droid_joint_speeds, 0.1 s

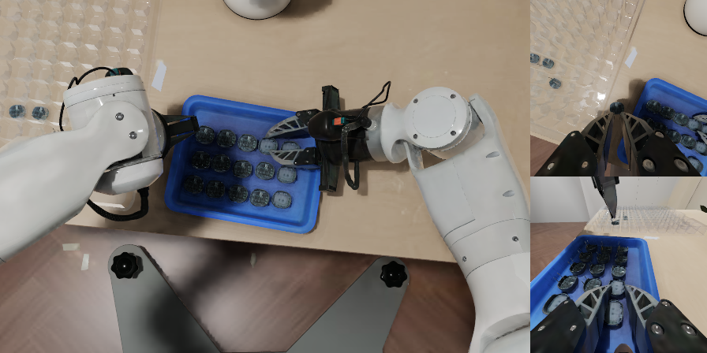R joints -41 -75 36 -33 16 -11 67, 500 -5 18, 0 82 -57, 100 0 0, 26. L joints 18 -49 1 -87 -148 20 70, 482 169 69, 21 5 -98, 30 -95 2, 8. Camera 296 19 869, 18 -1 -98, 5 -100 2

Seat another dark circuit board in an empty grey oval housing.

[0.00, 0.00, 0.00, 0.00, 0.00, -0.01, 0.00, 0.75, 0.14, -0.45, -0.17, 0.12, 0.55, 0.77, -0.23, 0.96]
